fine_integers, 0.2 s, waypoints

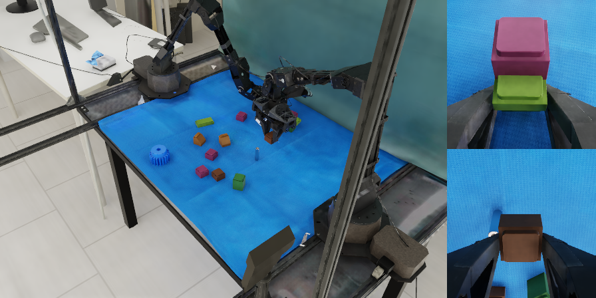R 32 -114 105, 0 -1 -100, -3 -100 1, 31. L 211 -23 19, 24 -87 -42, -96 -27 0, 31. Camera -711 -804 891, 48 60 -64, 78 -63 0
3215,-11405,10506,31340,-407,43,3089,21112,-2250,1869,17588,-13384,11247,3084

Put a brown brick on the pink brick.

10089,-9227,11506,30918,-5605,126,1577,21030,-2189,1876,17527,-13397,11199,1600
